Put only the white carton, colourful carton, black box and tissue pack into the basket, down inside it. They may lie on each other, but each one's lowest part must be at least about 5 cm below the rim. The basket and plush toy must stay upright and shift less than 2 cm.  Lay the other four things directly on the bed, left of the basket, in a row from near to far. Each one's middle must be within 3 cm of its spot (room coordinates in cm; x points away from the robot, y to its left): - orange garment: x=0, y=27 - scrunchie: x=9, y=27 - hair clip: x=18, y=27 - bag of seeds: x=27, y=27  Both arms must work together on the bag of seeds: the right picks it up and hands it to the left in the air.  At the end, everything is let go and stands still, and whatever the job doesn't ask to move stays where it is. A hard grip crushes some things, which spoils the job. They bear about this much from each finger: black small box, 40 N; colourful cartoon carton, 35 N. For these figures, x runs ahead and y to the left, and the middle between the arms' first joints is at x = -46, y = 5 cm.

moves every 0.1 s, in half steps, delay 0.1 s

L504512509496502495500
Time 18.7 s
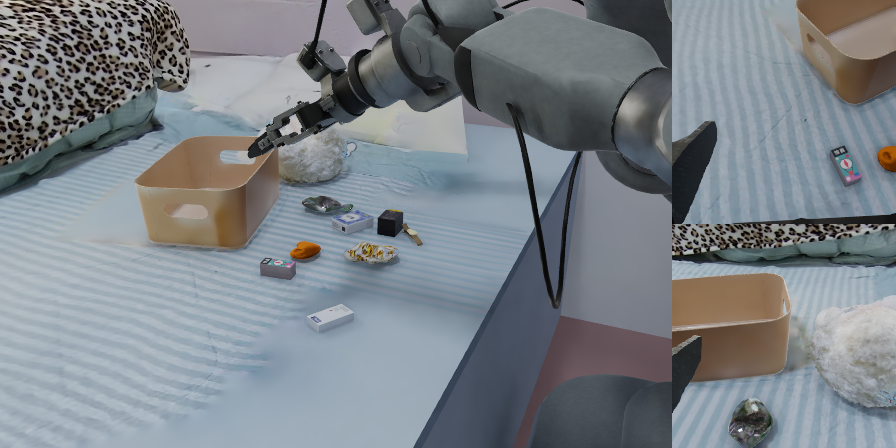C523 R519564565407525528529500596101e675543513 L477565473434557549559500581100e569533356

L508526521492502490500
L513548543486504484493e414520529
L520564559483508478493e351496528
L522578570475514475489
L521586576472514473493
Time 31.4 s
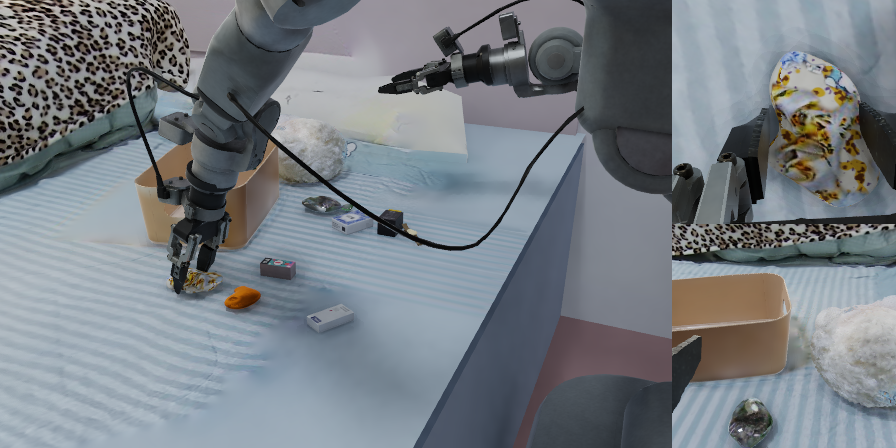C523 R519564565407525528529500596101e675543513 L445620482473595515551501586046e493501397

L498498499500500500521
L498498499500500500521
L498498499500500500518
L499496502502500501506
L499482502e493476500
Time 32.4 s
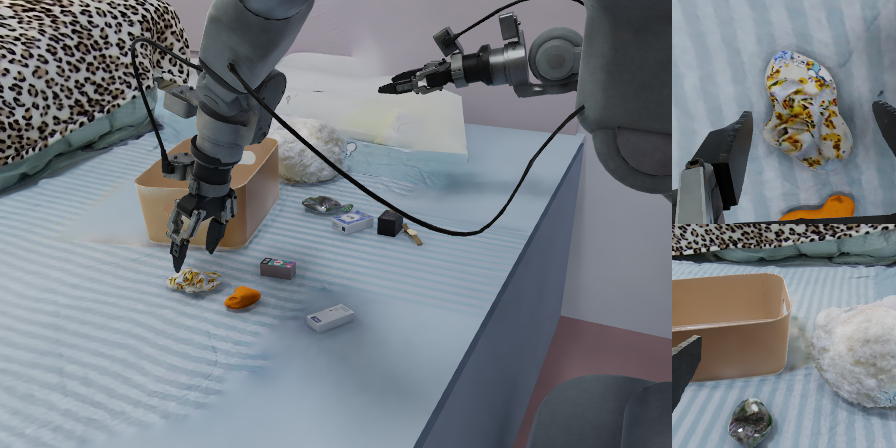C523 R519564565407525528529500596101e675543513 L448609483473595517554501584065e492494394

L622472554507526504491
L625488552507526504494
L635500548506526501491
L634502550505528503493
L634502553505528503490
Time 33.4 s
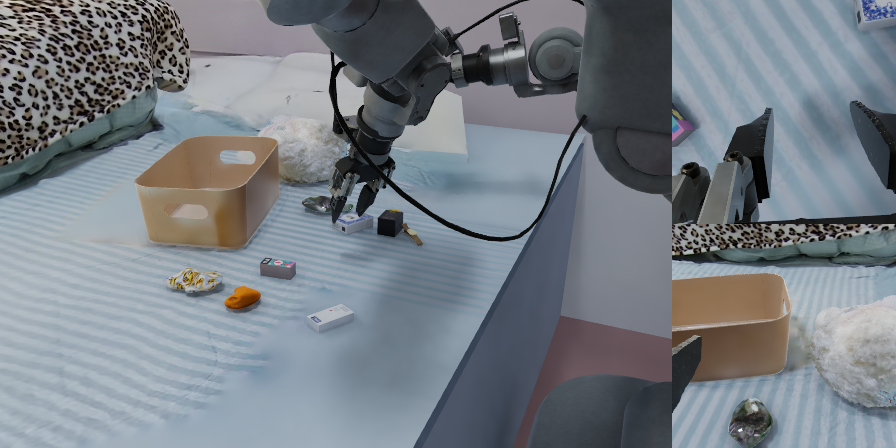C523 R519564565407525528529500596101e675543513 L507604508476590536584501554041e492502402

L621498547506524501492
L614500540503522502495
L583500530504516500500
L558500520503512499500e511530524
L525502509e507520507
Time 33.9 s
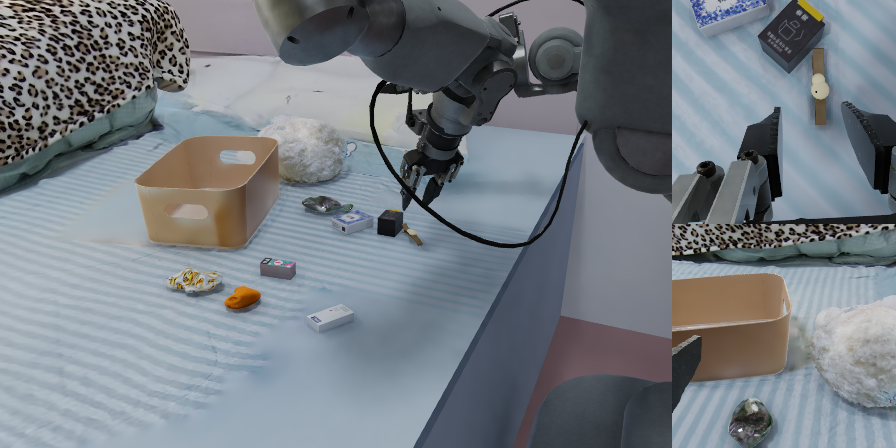C523 R519564565407525528529500596101e675543513 L532604517482588543593501538033e493512414

L515498507
L502496504
L502498504
L502498504
L502498504
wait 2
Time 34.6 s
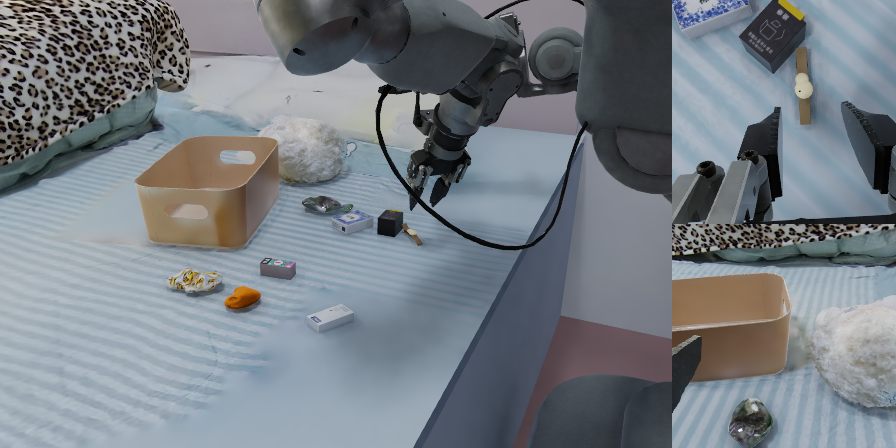C523 R519564565407525528529500596101e675543513 L534604518483588544593500536033e494514415

hold
L499514506
L494530513
L489554521500502500500
L486568527
L485562521
L488550516
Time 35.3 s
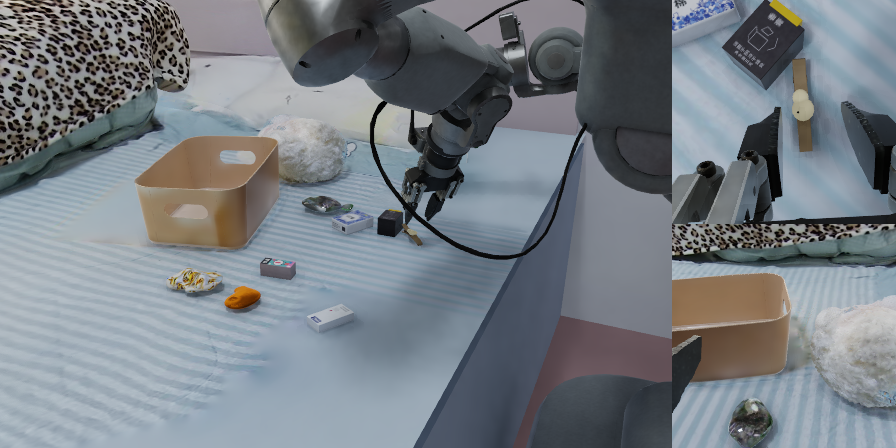C523 R519564565407525528529500596101e675543513 L533614524483588545594500535033e495518419

L492530509e511520505
L495516504e508516498
L499506502500500500467
L496502500500500500467
L498502499498500499478
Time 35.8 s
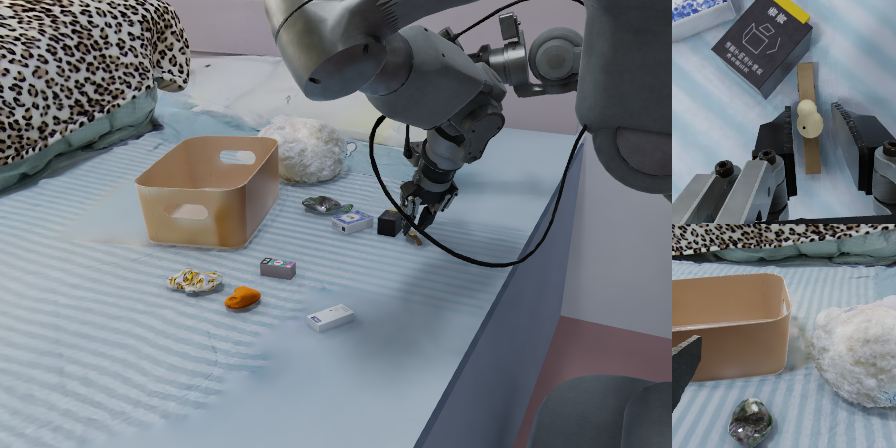C523 R519564565407525528529500596101e675543513 L531619526483588544594501535015e497521420

L498502499498498499493
L497502498500498500493
L497502498500500500493
hold
hold
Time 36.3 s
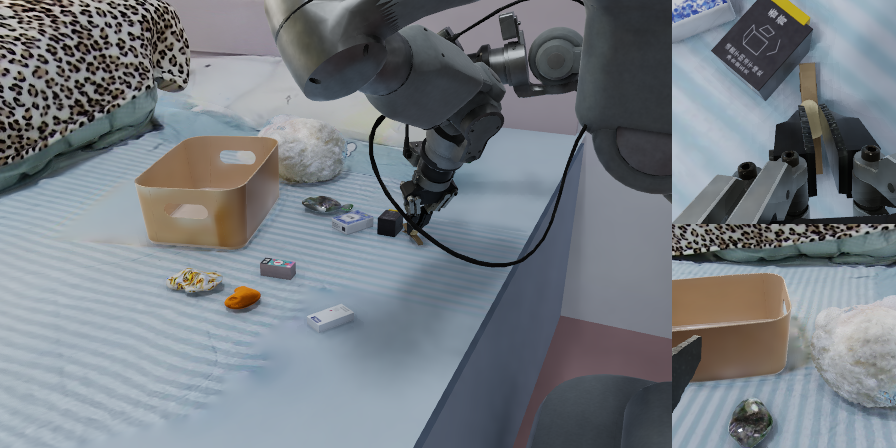C523 R519564565407525528529500596101e675543513 L531619526483588544594500535008e497521420

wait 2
L503488492
L504474486
L504442479
L499418471
L466410467
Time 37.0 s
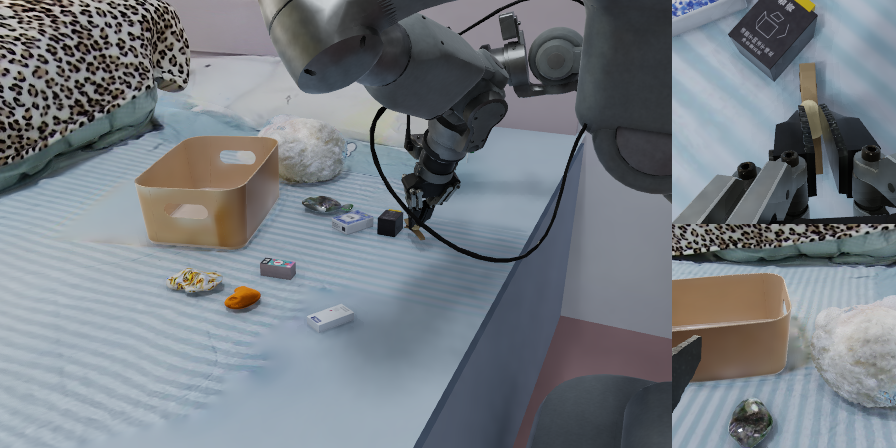C523 R519564565407525528529500596101e675543513 L531613521483589543594501535008e495517416

L437418461e485436418
L397444462e491430412
L382466467
L365482468
L362490468
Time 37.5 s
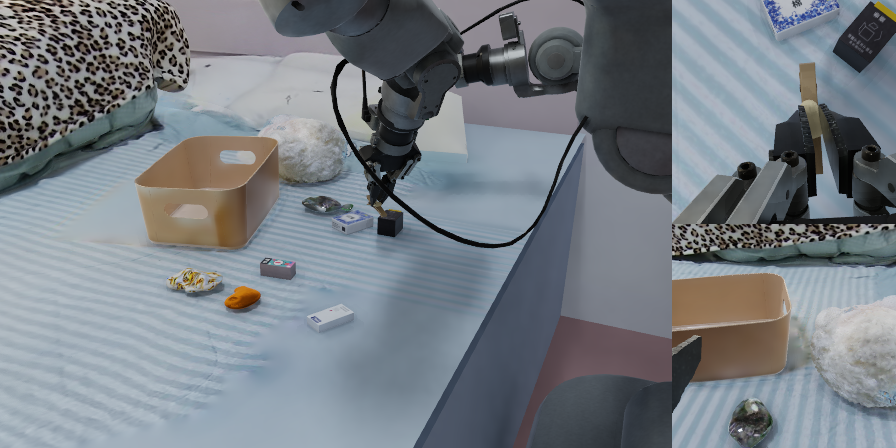C523 R519564565407525528529500596101e675543513 L512600511485589544594499534008e493502397

L357496468
L357496468
L359496466e499450483
L360496465e495454492
L357496465
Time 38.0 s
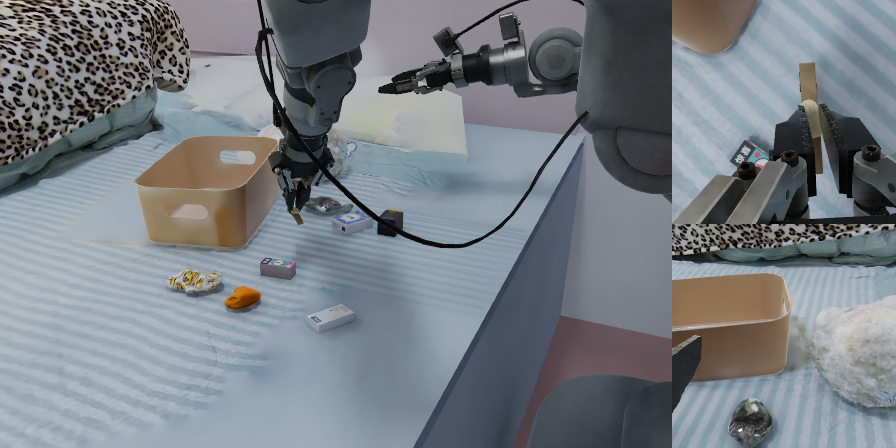C523 R519564565407525528529500596101e675543513 L479600503485588544594499534008e494491388

L356498462
L358498464
L358498464
L363510471
L363524471
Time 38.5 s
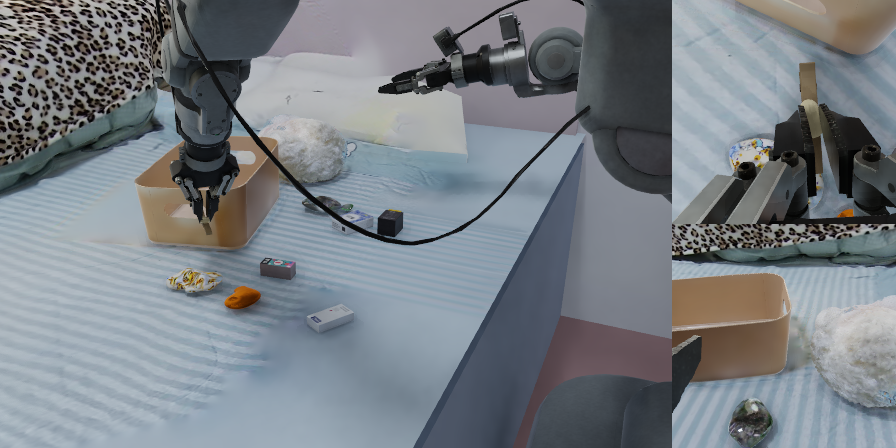C523 R519564565407525528529500596101e675543513 L446600494485588544594499534008e492486390

L391554479
L416580483
L459580494
L482568498
L494546506
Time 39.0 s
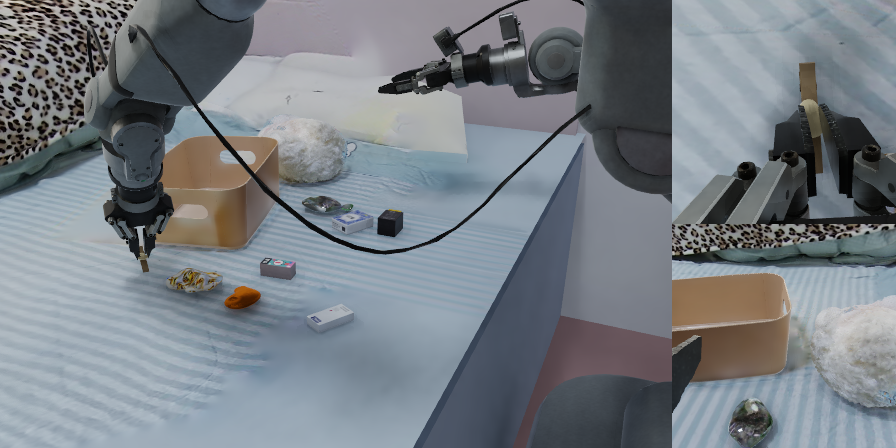C523 R519564565407525528529500596101e675543513 L426614490483588544594500535008e489493402

L501534506
L501514506
L503504507
L504504505
L504504505
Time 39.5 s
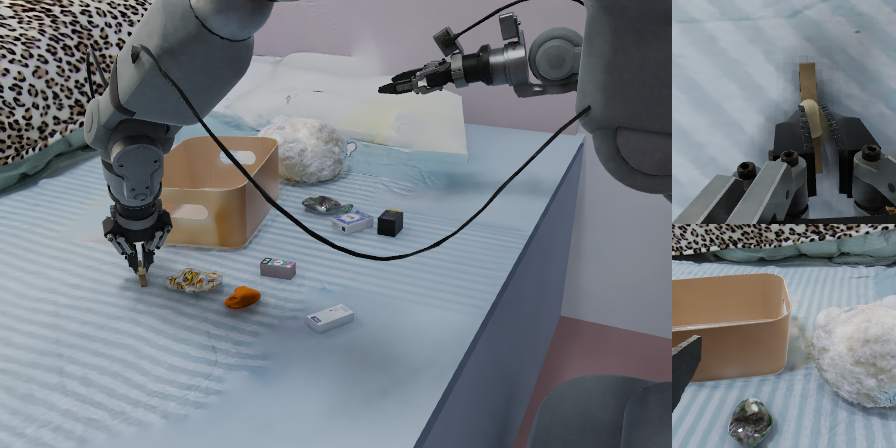C523 R519564565407525528529500596101e675543513 L425619491483588544594500535008e489497405

L505504503
L507504504
L505504503
L505504503
L505504503
L505502503
L505504503
L506504501
L506502501
L506502501500500500521
L504502500500500500521
L504500500500500500517
L496494500500500500505
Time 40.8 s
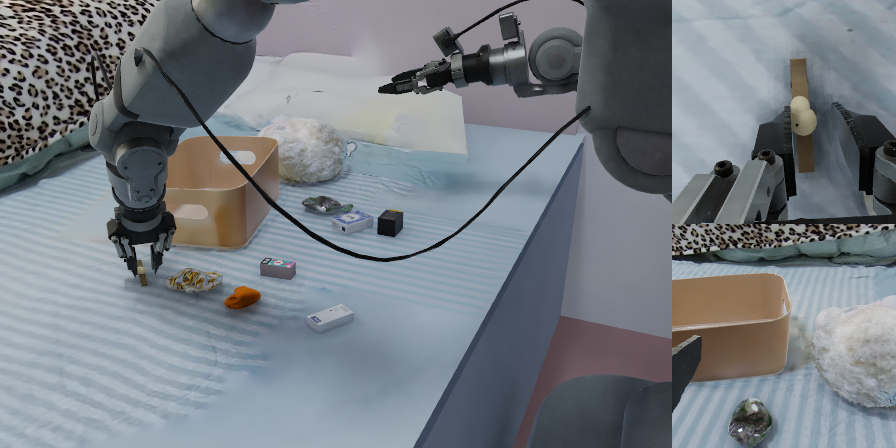C523 R519564565407525528529500596101e675543513 L426620491483588544594500535024e489497405

L496482495
L496470488
L513450475502510501500
L530436467502520501500
L555440454502536501505
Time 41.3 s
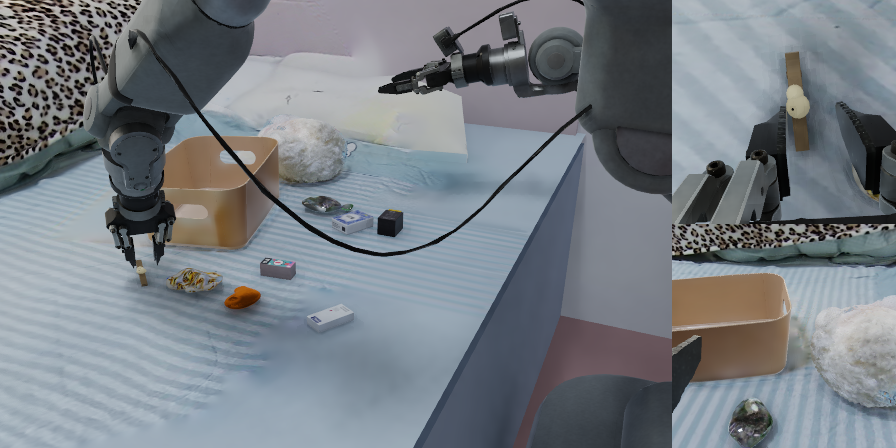C523 R519564565407525528529500596101e675543513 L428613488486588545595500530027e490493400

L576450453502550501505
L590472445500554500508
L594482448501552498506
L599492451501552498508e521492454
L597496450500554500505e521498459
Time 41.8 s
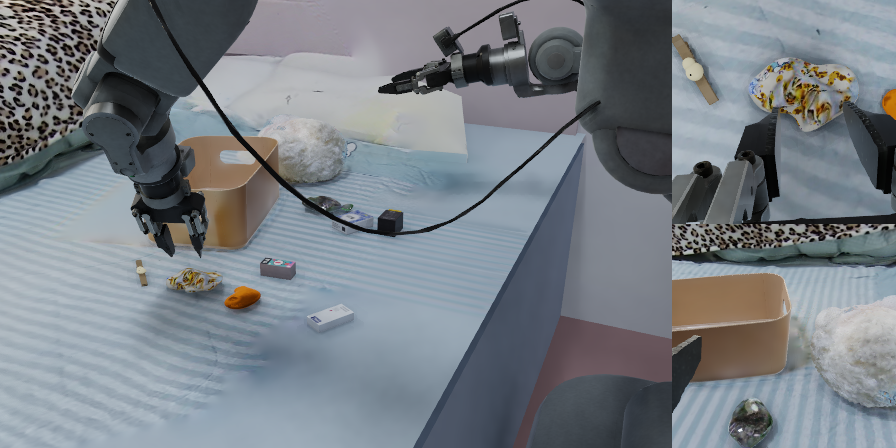C523 R519564565407525528529500596101e675543513 L449605474506588547599500486036e493482387

L597496457503552499507
L600496456503552499505
L598498452501554498508
L598498452501554498506
L593496456501550498507e516500475
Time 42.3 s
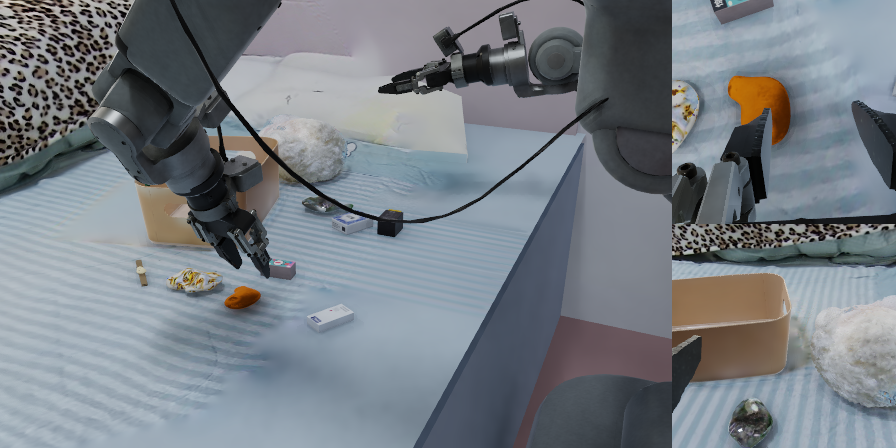C523 R519564565407525528529500596101e675543513 L473605461528588538580500440045e497481379

L591496455501548498500e517502473
L568496474503534499500
L547496485503524499500
L524498491501512498500
L508498498
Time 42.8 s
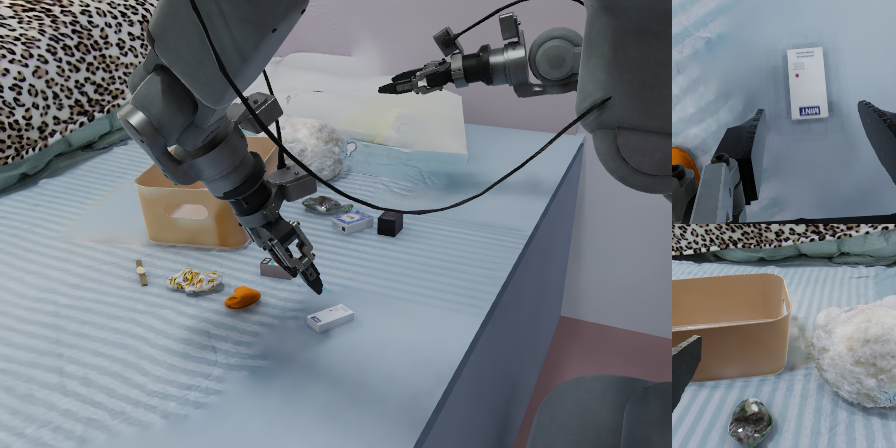C523 R519564565407525528529500596101e675543513 L490605453539588528557500418050e499480376

hold
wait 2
L506514506
L513530510
L524552515
L530566516
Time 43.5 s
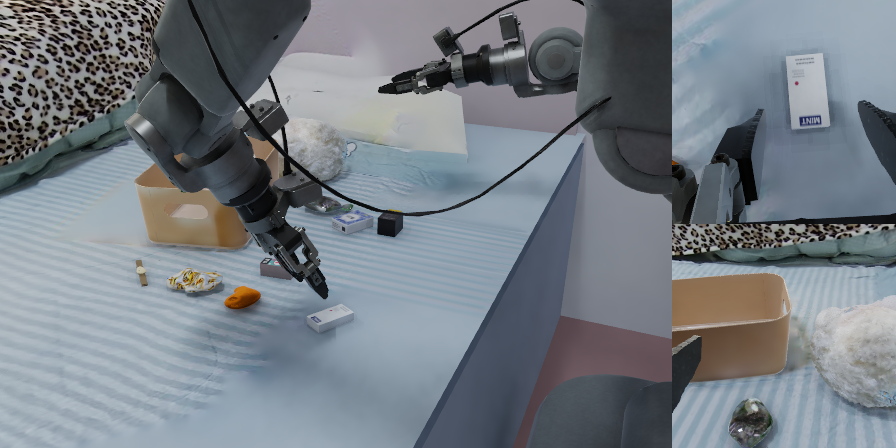C523 R519564565407525528529500596101e675543513 L492608455540587528557501418050e498482377

L529560513
L525548509
L513528506
L508516503
L500506500499500502460
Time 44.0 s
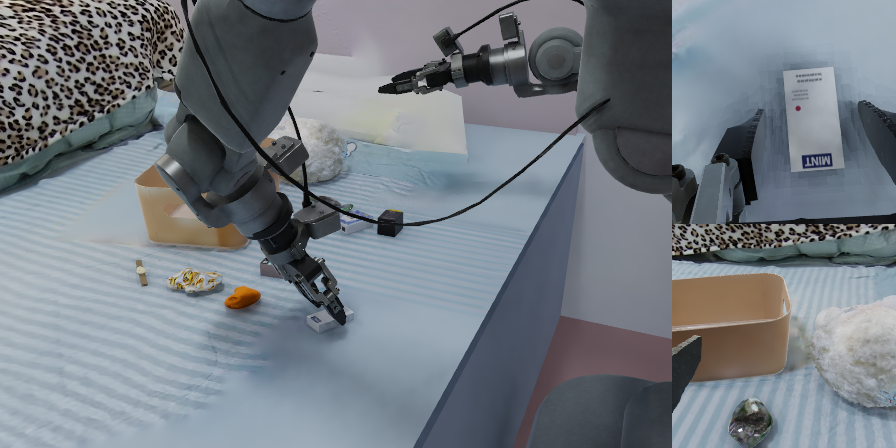C523 R519564565407525528529500596101e675543513 L497619458540587528557500418050e496487382

L500504500500500500460e504506493
L502502501500500500460e504506493
L500502500502498501476
L499502497500500500478
L499502497500500500478
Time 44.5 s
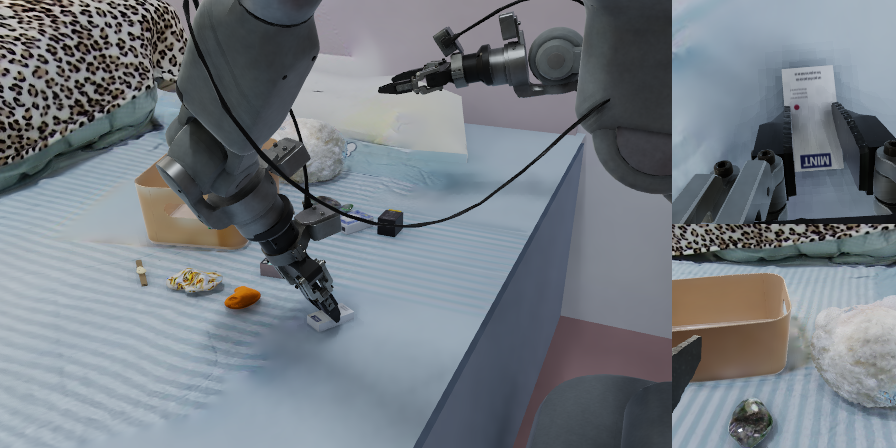C523 R519564565407525528529500596101e675543513 L497619458540587528557501418022e496488382

L499502497500500500478
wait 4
L495488497
L491476492
L473446498500488500490
L461422509500478500490
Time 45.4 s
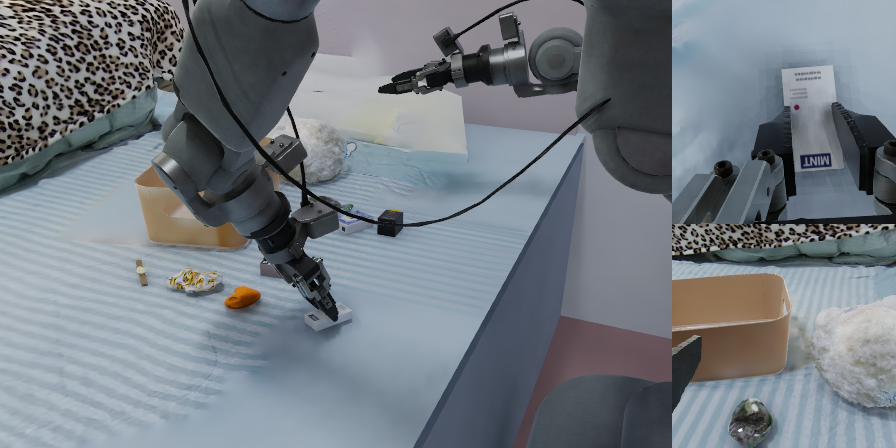C523 R519564565407525528529500596101e675543513 L496617456540587528558500419022e498487379

L445408532502460501490
L439406549503448502490
L436414561503444502490
L435420570503446502490
L437426579503446502490e510500487
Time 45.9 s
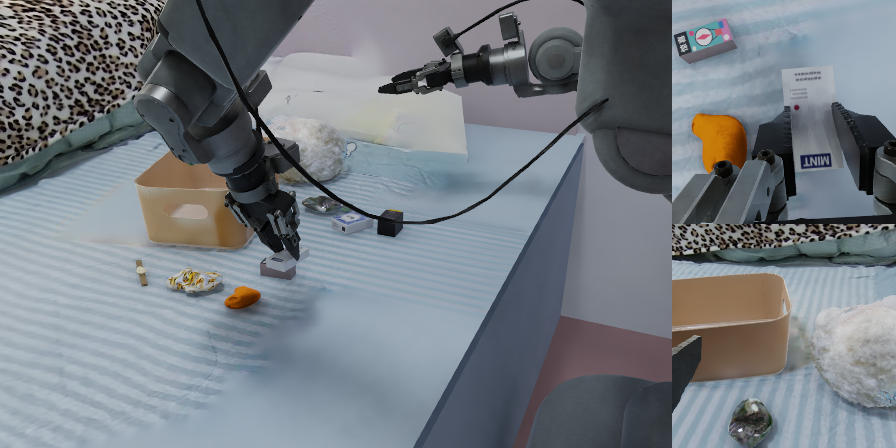C523 R519564565407525528529500596101e675543513 L482597465524588541587499450022e503480371

L438430581503446502490e504508493
L442440589503446499490
L443448592503446499490
L448458599502446501490
L451466601502446501490
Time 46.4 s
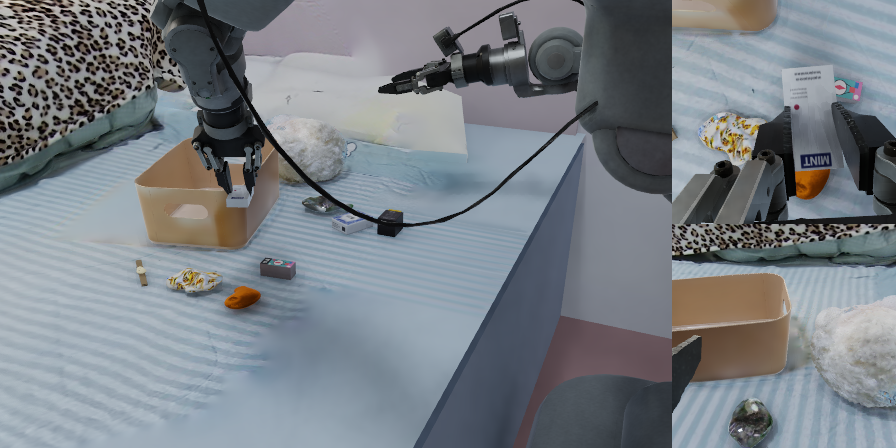C523 R519564565407525528529500596101e675543513 L464584484499588548600500501022e501482373

L456476609503448499490
L456484609503448499490e453520586
L456492609502448501490e454518601
L452494607501446503490
L453502610502446501490
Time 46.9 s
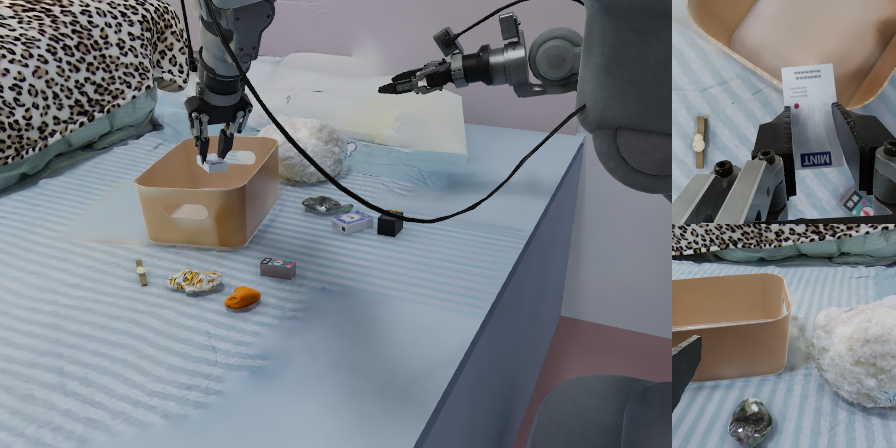C523 R519564565407525528529500596101e675543513 L451580509475588541586501551022e492488393

L456512609503446499490
L454538596503444499490e484530643
L456558583503442499490e499536645
L459586550497442501490
L469602535498442499490
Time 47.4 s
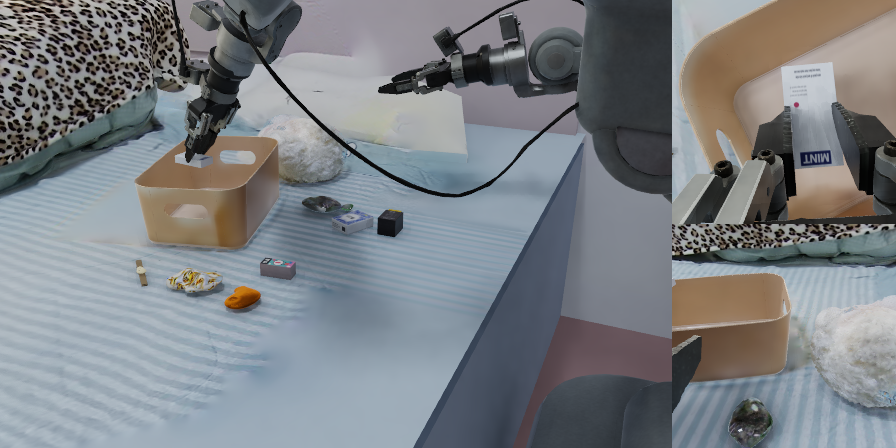C523 R519564565407525528529500596101e675543513 L439589532457587524550500586022e488499426

L481612516501462498490
L483612508501478498490e541572559
L483588494498490499490e533556534
L494566501
L493538503
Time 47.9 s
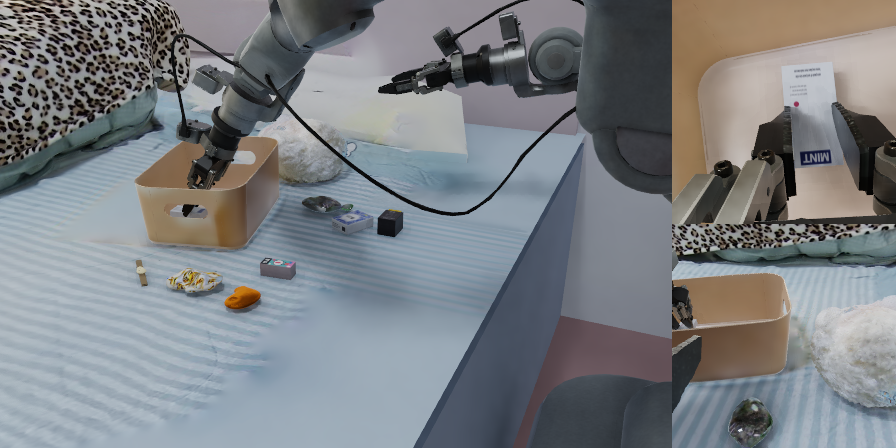C523 R519564565407525528529500596101e675543513 L435614536453588513529501596022e496514444

L495526504
L498512503
L500502504
L502500504
hold
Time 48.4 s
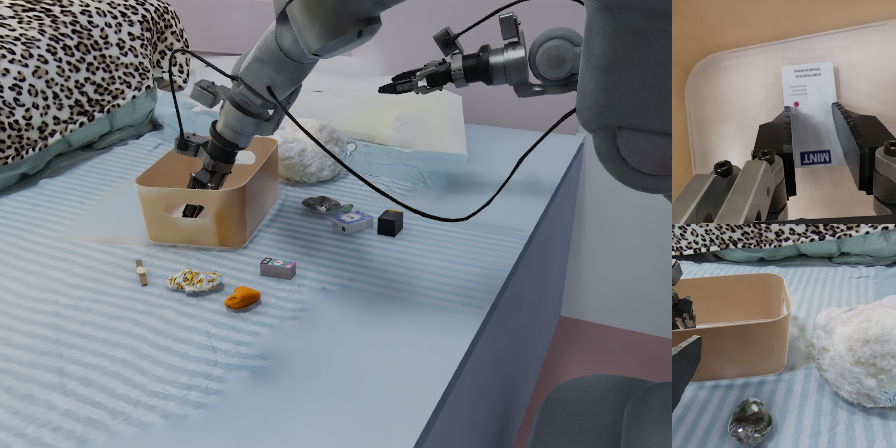C523 R519564565407525528529500596101e675543514 L434618536453588513528501596022e498516447

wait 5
L501500503500500500521
L501498503500500500521
Re510492532 L502498501500500500518
Re513490539 L500498500500500500506
R502514485498500492500 L497482498
R508526476494502487500 L497466498
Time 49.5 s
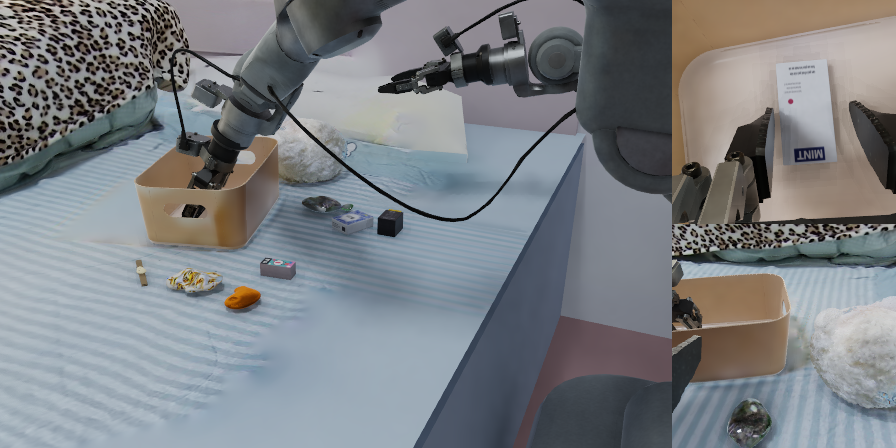C523 R519565565408526528529500596101e676543517 L435618536454588513528501596041e497516446

R511542455489504476490 L494426501
R516560440486506465490e499502513 L496396502
R516568421483506459484e486514515 L494370494504508505500e471464437
R516572413484504454489 L496362483507516507500e469464413
R515572411481506455484 L500384443509520508500
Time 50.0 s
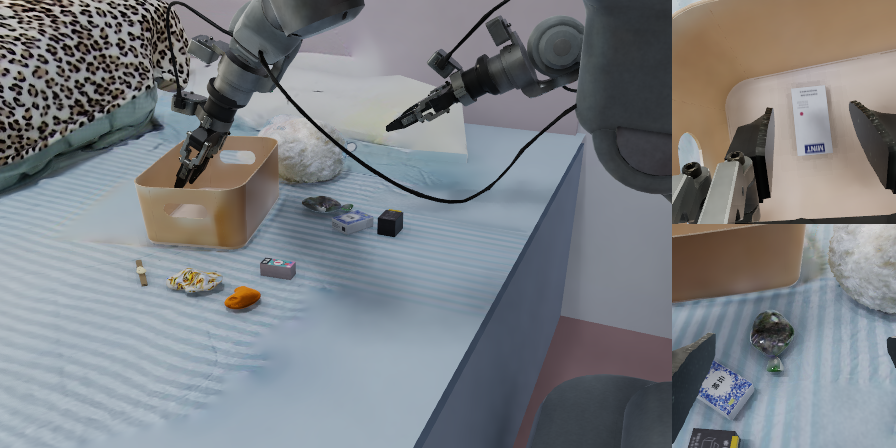C523 R524582552422556528535501594087e673544519 L434598534453587514531501595041e493509436

R514574412482506456489e419526718 L501402416507524511500
R525588414487500449487e384520732 L505444386505526510500
R536600412486500442492e365528664 L508472378505526510500
R534580438494500454495e389524596 L509494364504524509500
R518550464497498470500e424518542 L512500364504524509500
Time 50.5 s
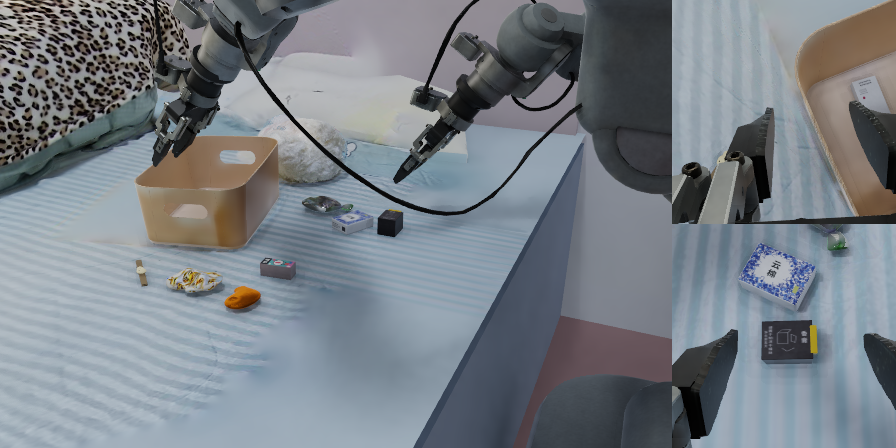C523 R527598532448583520541504591068e655552545 L433581509450581530550499587041e492500400

R512526491501498487500 L510500370505524508500
R508510505503500495500 L509502376503520507500
R512508507e482484548 L505502409501514506500
R511508509e476480561 L505502439501510503500
R512506515505498496500 L504498474
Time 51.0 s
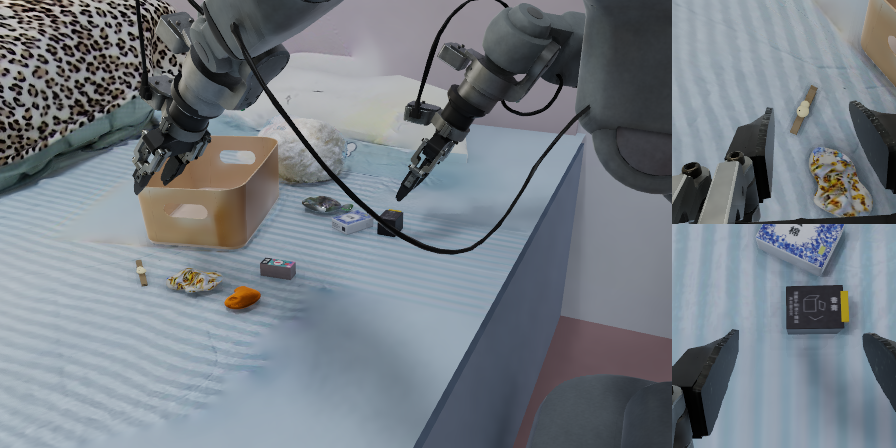C523 R528602528454587518541503591068e646553552 L435581481451577541565500576041e504492371

R514508511503500495500 L498498487
R512508507
R507504504
R502502504
hold
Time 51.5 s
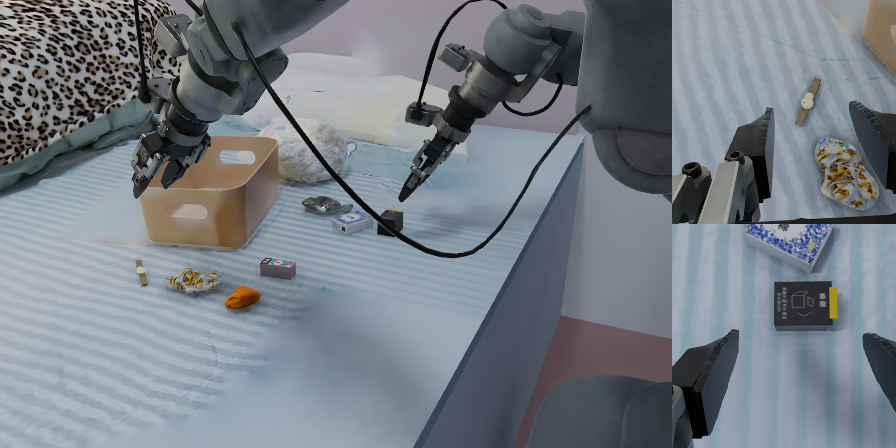C523 R529603529456588519541501591068e644552556 L435582479452577542566500575041e506491368

hold
hold
hold
R494516506
R488532509
R479552515e472490534
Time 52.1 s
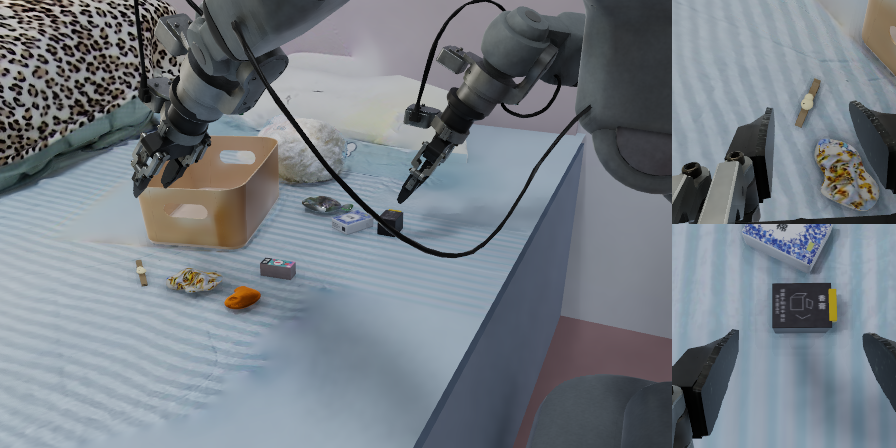C523 R528605530456588519541501591068e643551557 L435581479452577542566500575041e506491368

R472564518e460488541
R473558521
R479546515
R487526506
R493512500e476490523
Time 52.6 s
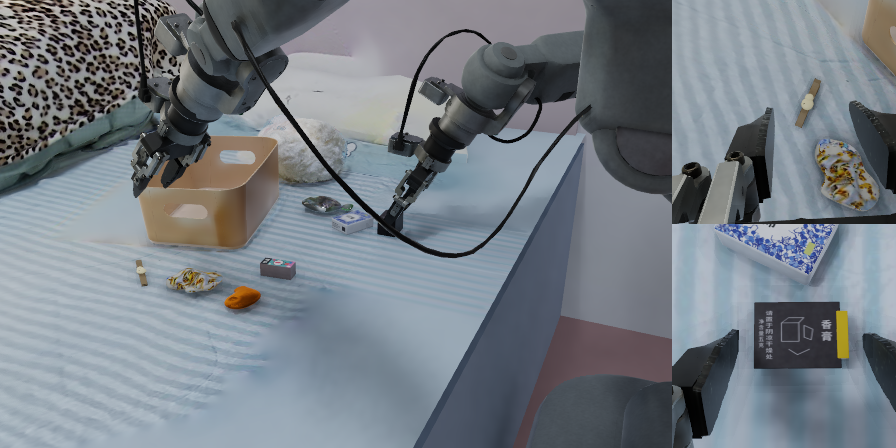C523 R523617534456588520541500591068e638550563 L435581479452577542566500575041e506491368

R495504497500502500493e481490523
R498500503502500501493
R499500497500500500486
R501500498500500500486
R499500497500500500486
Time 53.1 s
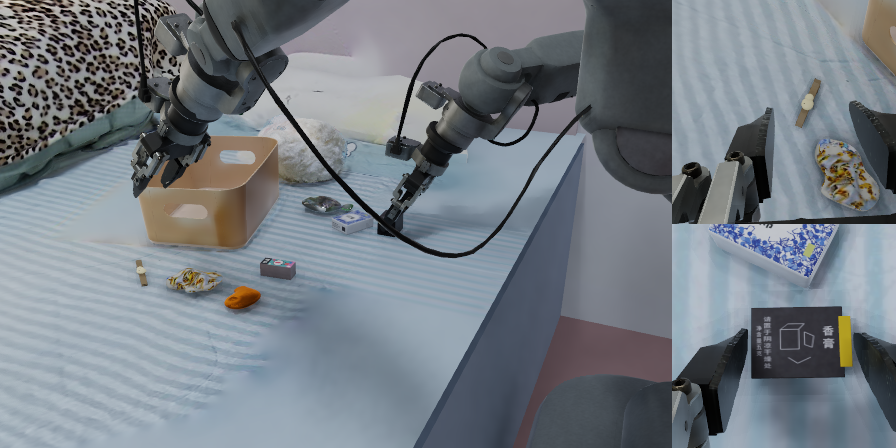C523 R522619534456588520542500591056e635549565 L435581479452577542566500575041e506491368

R498500496500500500486
R499500497500500500486
R500500500500500500486
R500500500500500500486
R500500500500500500486
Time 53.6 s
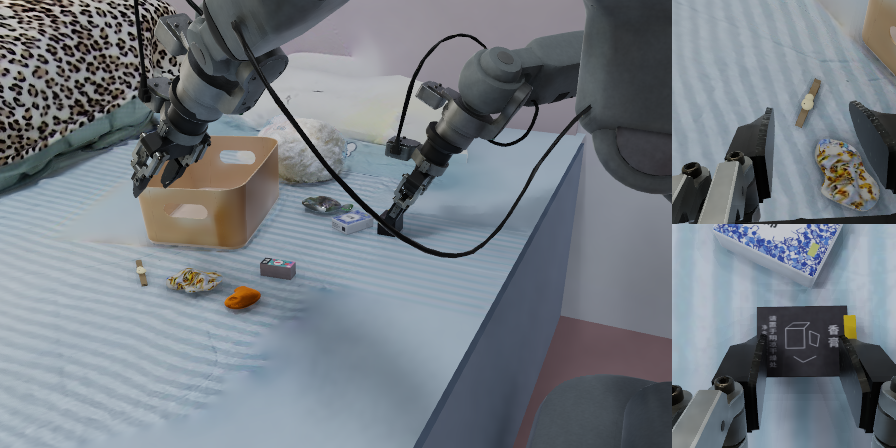C523 R522618533456588520542500591036e635549565 L435581479452577542566500575041e506491368

R500500500500500500486
R500500500500500500493
R500500500500500500493
R500500500500500500493
hold
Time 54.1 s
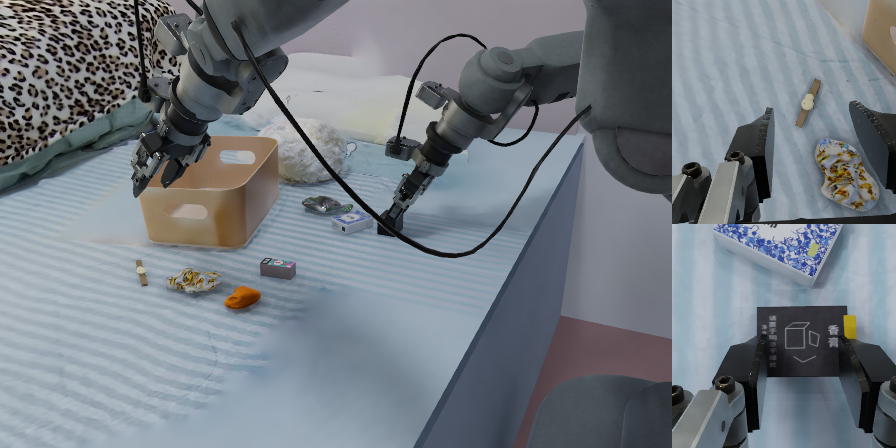C523 R522618533456588520542500591035e635549565 L435581479452577542566500575041e506491368

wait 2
R506486499
R512472496
R506438494499498502490
R500412496499496502490e484482530
R462390507501494503490e449482541
R430382518501492503490
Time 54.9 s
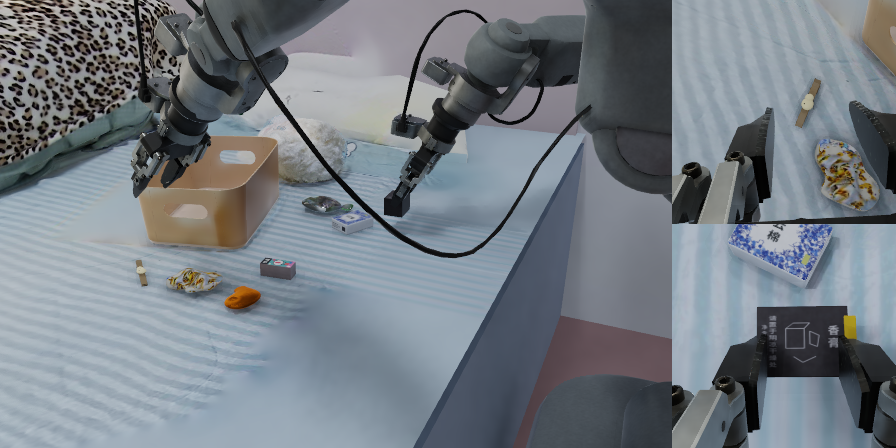C523 R524607533458589519541500591035e632547569 L435581479452577542566500575041e506491368

R401388530501492506490
R390398537500492507490e397474537
R382420547500492504490e390458545
R375434557503494502490
R372458555503494502490
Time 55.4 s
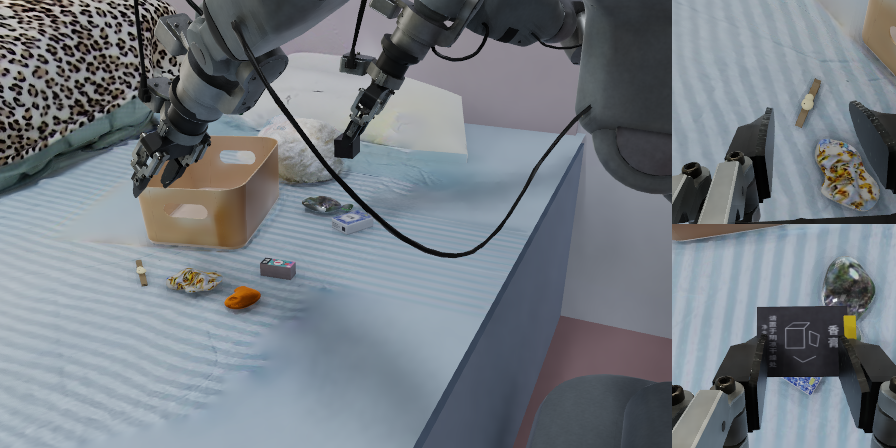C523 R500584540455588515532501595035e610540577 L435581479452577542566500575041e506491368

R368470553501494503490e398416550
R373486560503494499490e401398554
R370490570504496500490
R373500565503494499490
R373504560503494499490e404392511
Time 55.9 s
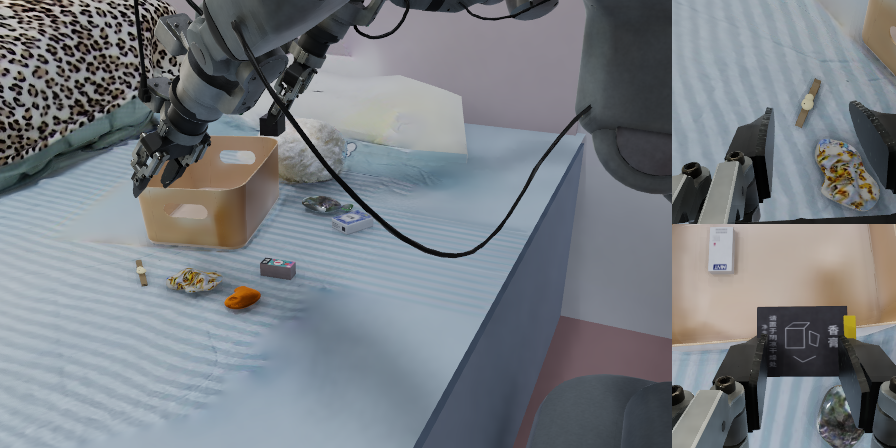C523 R468579550453588511525502597035e586522585 L435581479452577542566500575041e506491368

R377524565506496499490
R383544564504496500490
R414586548503494499490e427472459
R437612545504496498490e436492451
R464626532
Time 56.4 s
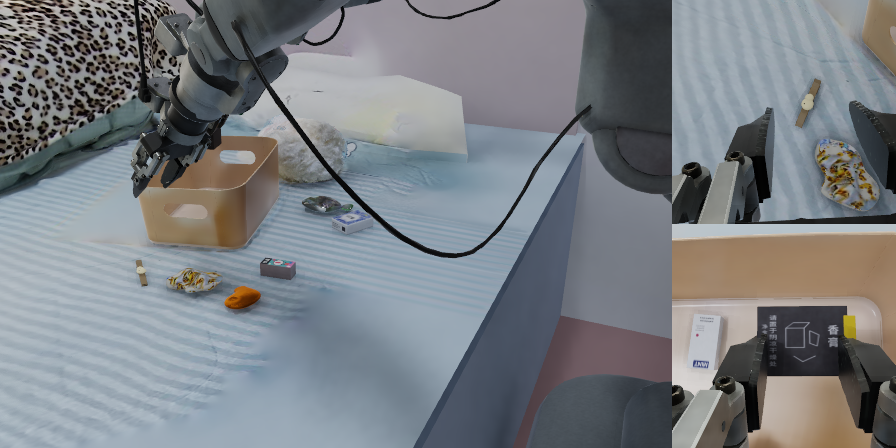C523 R440591560451587507517501598035e565508580 L435581479452577542566500575041e506491368

R477624521501500498490
R493604515
R500578514
R496546510
R496532502e482498479
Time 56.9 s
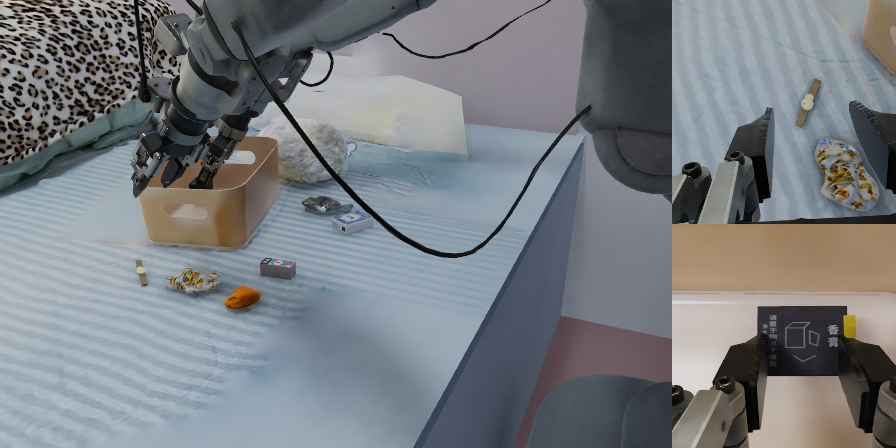C523 R435614564452587507516501599035e557513569 L435581479452577542566500575041e506491368

R499516502e486492489
R499502506
hold
hold
hold
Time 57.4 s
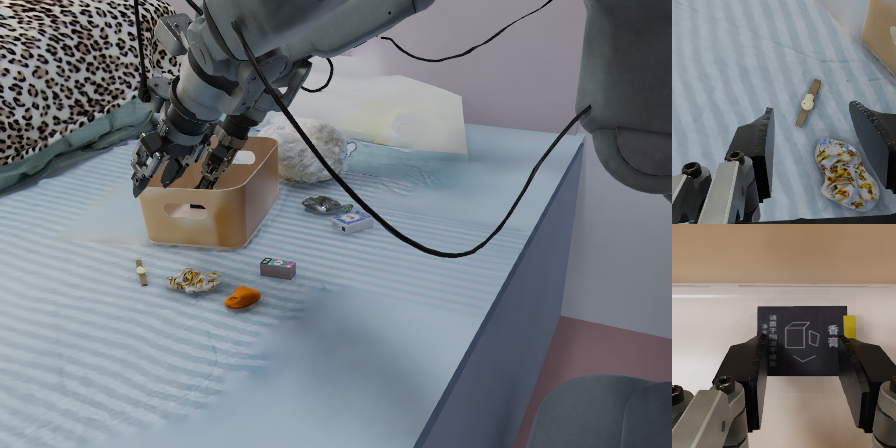C523 R435618564452588508517500599035e555513567 L435581479452577542566500575041e506491368

hold
R497498501500500500521
R498498499500500500521
R498498499500500500516
R499500497500500500505
R507486497
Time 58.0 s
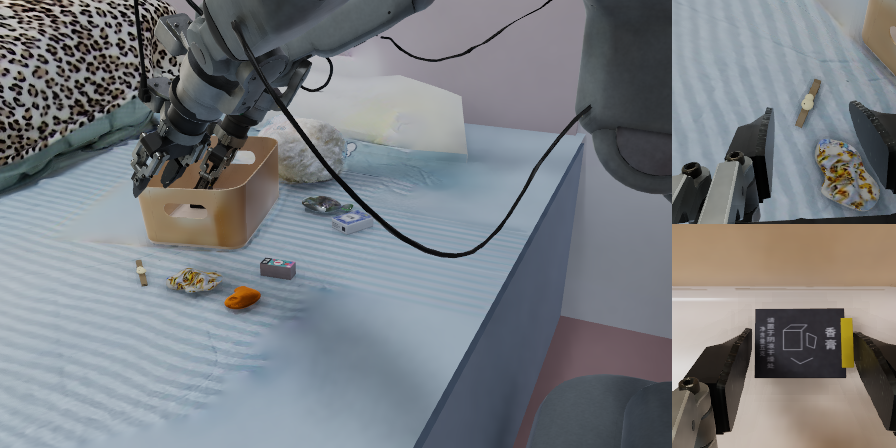C523 R435617564452588508517500599055e556512568 L435581479452577542566500575041e506491368

R512472496e506472528
R525440494e521454553
R534414495
R551396482502486497500
R561384470501474494500
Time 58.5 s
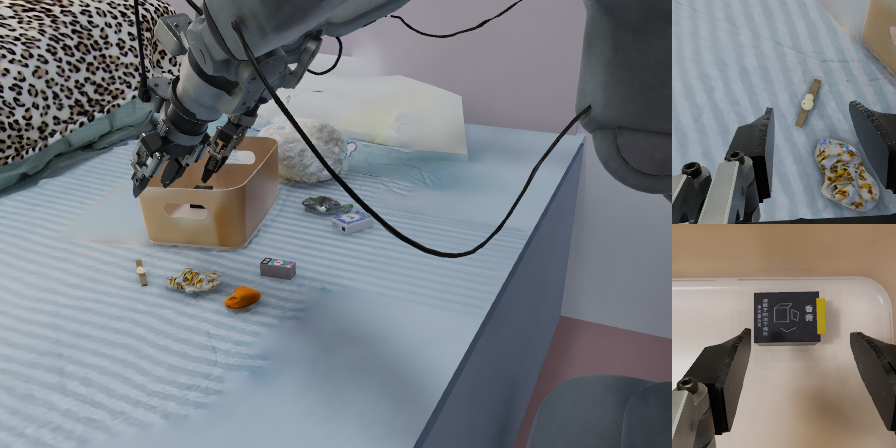C523 R442605564454588508517499599055e561504578 L435581479452577542566500575041e506491368

R579394467501466491500
R597412466502462489500e555396560
R617454460503458488505e548392548
R629482460506458487505
R632516457504460486505
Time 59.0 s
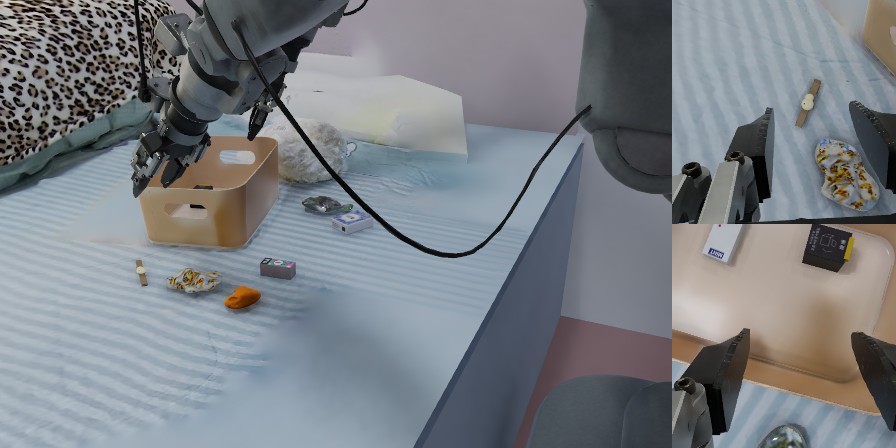C523 R465585556461592497486498599058e574483593 L435581479452577542566500575041e506491368

R631528452504460486500e536452518
R627544452504460486500e522462509
R621552453502458485500
R614558457502462485505
R601556462503468488505
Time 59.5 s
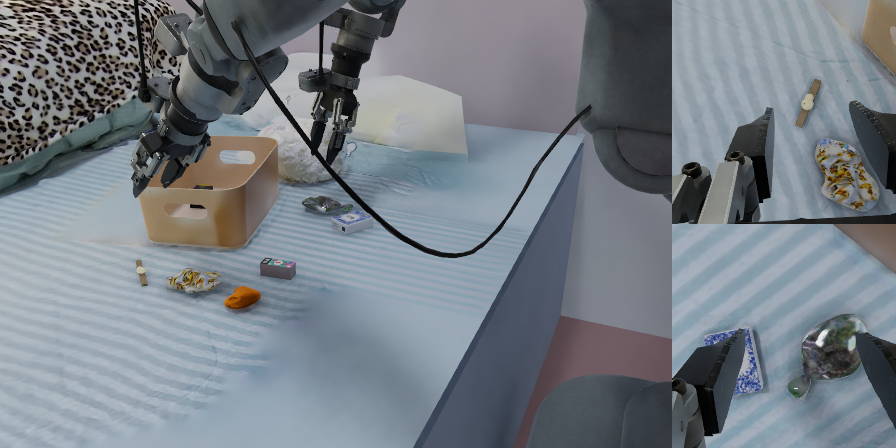C523 R495595545475596488451498587062e581473597 L435581479452577542566500575041e506491368

R576542469501476491500e485480491
R554530477500484493500e477472488
R525512494502492497500
R508504498
hold
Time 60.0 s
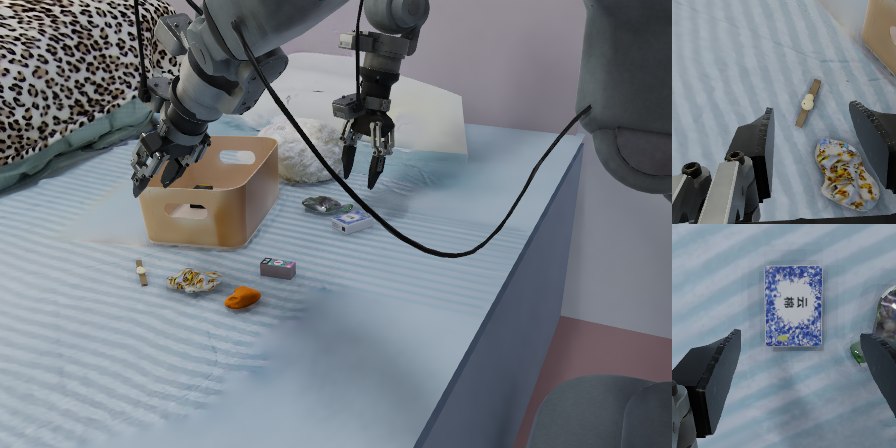C523 R509603540483597486438500579065e578471595 L435581479452577542566500575041e506491368

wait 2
R498518496
R494534494
R493560493e454518476
R490574494e445524468
R494568499
